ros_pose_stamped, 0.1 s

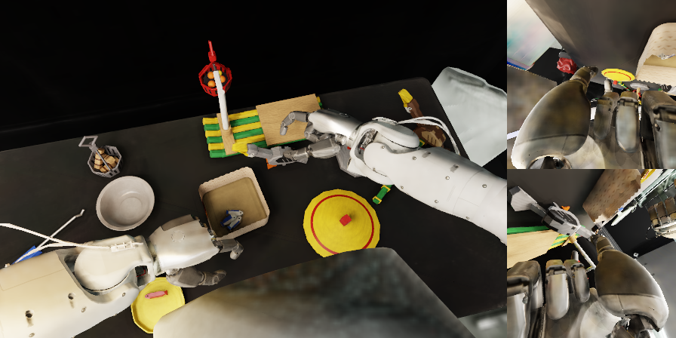R 540 -115 94, 6 75 -66, -100 9 1, 42, tips -58 -64 202, -54 -115 202, -28 -75 100, -8 -78 94, 10 -86 82. L 302 60 105, -18 -46 -87, 71 -68 21, 25, tips -46 79 194, -45 113 195, -26 77 97, -6 80 93, 13 86 84. Camera 180 34 788, 41 -8 -91, -20 -98 0
right_pose: {position: {x: 0.5399, y: -0.1148, z: 0.0944}, orientation: {x: -0.614, y: 0.672, z: 0.283, w: 0.302}}
right_gripper: {position: 0.0416}
right_thumb: {thumb_x: -0.0580, thumb_y: -0.0643, thumb_z: 0.2017}
right_index: {index_x: -0.0541, index_y: -0.1155, index_z: 0.2016}
right_middle: {middle_x: -0.0283, middle_y: -0.0747, middle_z: 0.0996}
right_ring: {ring_x: -0.0084, ring_y: -0.0780, ring_z: 0.0937}
right_little: {little_x: 0.0099, little_y: -0.0859, little_z: 0.0818}
left_pose: {position: {x: 0.3022, y: 0.0603, z: 0.1051}, orientation: {x: 0.899, y: 0.357, z: -0.175, w: 0.184}}
left_gripper: {position: 0.0250}
left_thumb: {thumb_x: -0.0460, thumb_y: 0.0788, thumb_z: 0.1945}
left_index: {index_x: -0.0451, index_y: 0.1128, index_z: 0.1948}
left_middle: {middle_x: -0.0259, middle_y: 0.0772, middle_z: 0.0973}
left_ring: {ring_x: -0.0056, ring_y: 0.0795, ring_z: 0.0931}
left_little: {little_x: 0.0132, little_y: 0.0863, little_z: 0.0839}

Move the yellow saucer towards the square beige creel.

right_pose: {position: {x: 0.5399, y: -0.1148, z: 0.0945}, orientation: {x: -0.615, y: 0.671, z: 0.283, w: 0.303}}
right_gripper: {position: 0.0445}
right_thumb: {thumb_x: -0.0579, thumb_y: -0.0646, thumb_z: 0.2016}
right_index: {index_x: -0.0538, index_y: -0.1150, index_z: 0.2015}
right_ring: {ring_x: -0.0084, ring_y: -0.0781, ring_z: 0.0936}
left_pose: {position: {x: 0.2899, y: 0.0784, z: 0.0884}, orientation: {x: 0.936, y: 0.293, z: -0.134, w: 0.145}}
left_gripper: {position: 0.0238}
left_index: {index_x: -0.0451, index_y: 0.1129, index_z: 0.1949}
left_little: {little_x: 0.0132, little_y: 0.0863, little_z: 0.0838}
